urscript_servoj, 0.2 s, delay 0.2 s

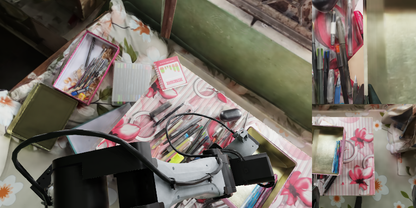R joints -13 78 99 -85 -6 -12, 274 -276 418, 45 0 -89, 0 -100 0, 98. L joints -42 115 65 -18 -15 -35, 340 -21 97, 43 -5 -90, -8 -100 1, 2. Camera 161 77 774, 26 21 -94, 62 -78 0
servoj([-0.2324, 1.3528, 1.7246, -1.4826, -0.1107, -0.2091]) # right
rq_move(0) # right
servoj([-0.7382, 2.0125, 1.1287, -0.3153, -0.2582, -0.6080]) # left
rq_move(249) # left

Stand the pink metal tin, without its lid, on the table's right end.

servoj([-0.8457, 2.2201, 1.4772, -0.4604, -0.3816, -0.7331]) # left
rq_move(255) # left
